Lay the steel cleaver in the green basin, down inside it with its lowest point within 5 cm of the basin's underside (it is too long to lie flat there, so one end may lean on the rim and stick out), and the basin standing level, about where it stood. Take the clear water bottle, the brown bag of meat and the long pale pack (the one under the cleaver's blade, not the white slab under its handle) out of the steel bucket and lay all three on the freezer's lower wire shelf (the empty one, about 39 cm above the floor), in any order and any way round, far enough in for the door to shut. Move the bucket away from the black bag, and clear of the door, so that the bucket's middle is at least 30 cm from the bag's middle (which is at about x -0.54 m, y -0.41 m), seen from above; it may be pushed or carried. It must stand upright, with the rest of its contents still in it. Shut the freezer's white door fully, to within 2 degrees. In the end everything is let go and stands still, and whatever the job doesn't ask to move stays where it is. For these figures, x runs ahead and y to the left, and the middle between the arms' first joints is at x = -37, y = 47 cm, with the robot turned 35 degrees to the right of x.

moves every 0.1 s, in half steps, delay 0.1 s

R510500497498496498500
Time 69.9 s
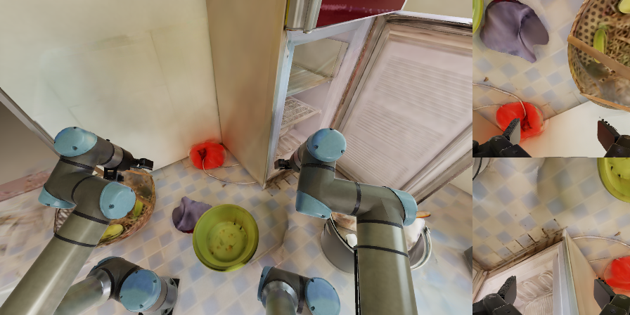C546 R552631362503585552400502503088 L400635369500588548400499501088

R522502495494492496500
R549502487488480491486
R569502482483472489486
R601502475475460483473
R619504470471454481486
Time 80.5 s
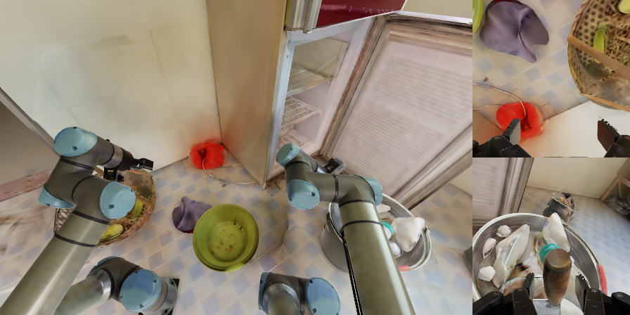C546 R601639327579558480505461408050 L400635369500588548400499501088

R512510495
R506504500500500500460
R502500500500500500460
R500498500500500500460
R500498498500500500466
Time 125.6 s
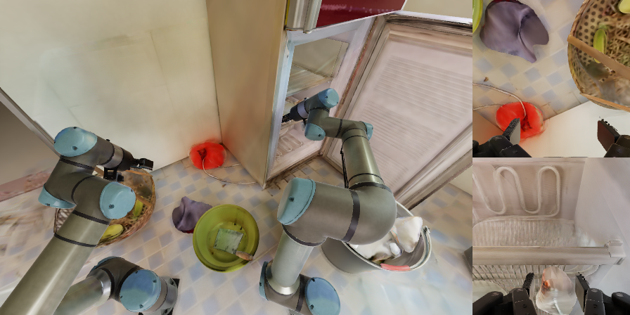C546 R558638453462572558416499446051 L400635369500588548400499501088

R507494490
R519486471
R526482457
R543476432
R552474417
R565482397492500496506
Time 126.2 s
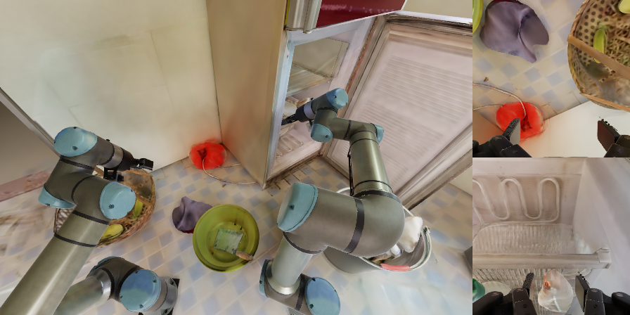C546 R564634444462572558416499446051 L400635369500588548400499501088

R568494390484500493506
R574518384469502486515
R574534382461502482510
R572554384447502477517
R570562386441502473509
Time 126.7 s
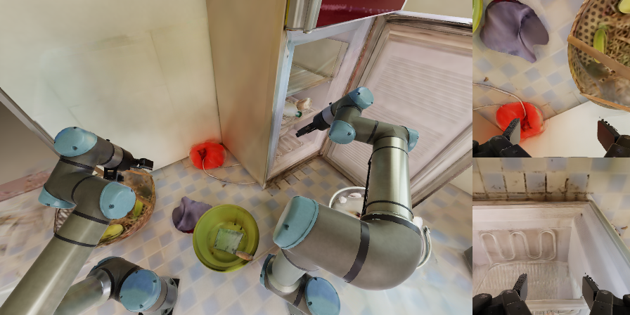C546 R580637419470585543415496448066 L400635369500588548400499501088

R569568392432504467510
R567568392430504466500
R563568397428504464500
R561570399428502462500
R559578403428502462500
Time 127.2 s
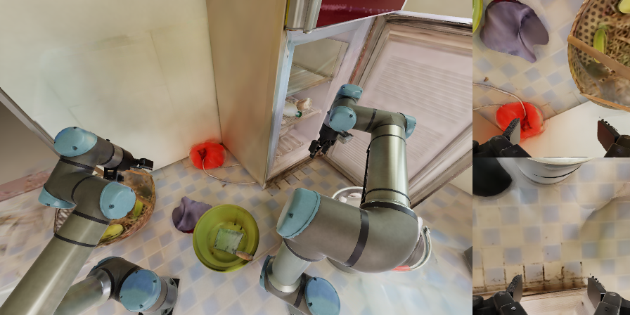C546 R595652394495600492412492453076 L400635369500588548400499501088

R557582405430502460500
R553594407434504461500
R549600409436502461500
R544608420446504469500
R538612428457502472500
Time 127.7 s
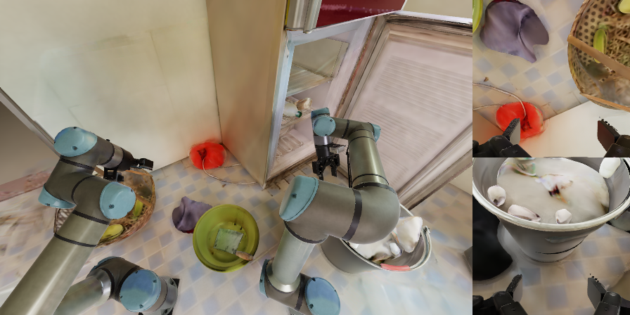C546 R608672373523579443409496459076 L400635369500588548400499501088

R527602447471502481500
R520590459479500485500
R509562478490500493500
R505546486494500496500
R502520496
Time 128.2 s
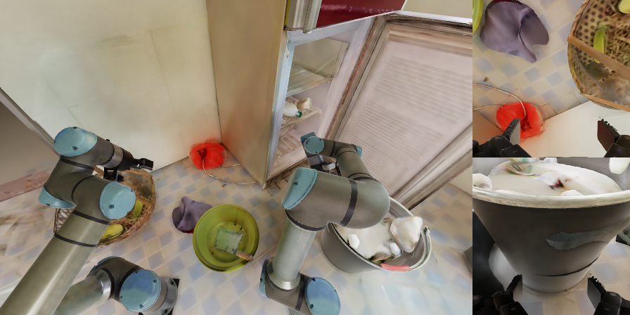C546 R613691364532563429409501460076 L400635369500588548400499501088

R500510498
R500502498
hold
R502504494
R503506490
R509510478
R513512471
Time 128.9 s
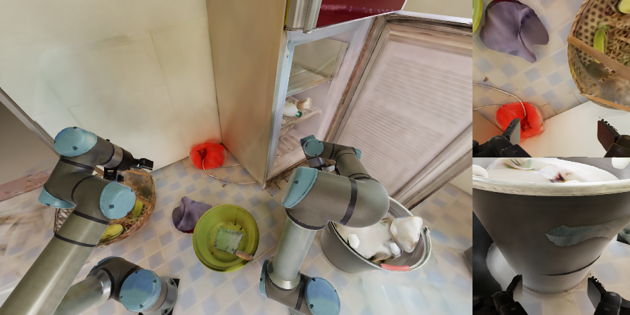C546 R614694362532563429408500460076 L400635369500588548400499501088

R514514463
R516514463
R514510467
R513506471
R509502476
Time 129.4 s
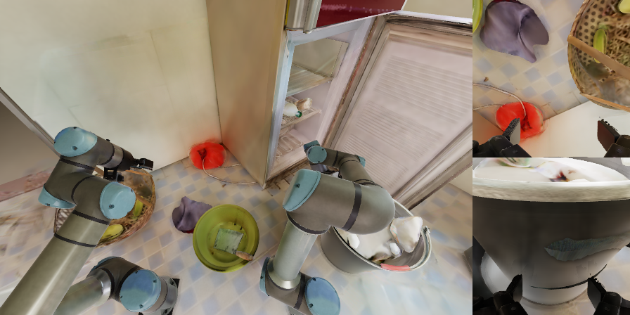C546 R617697355531563429408500460076 L400635369500588548400499501088

R511500475
R513500471
R516500463
R520500455
R522498451
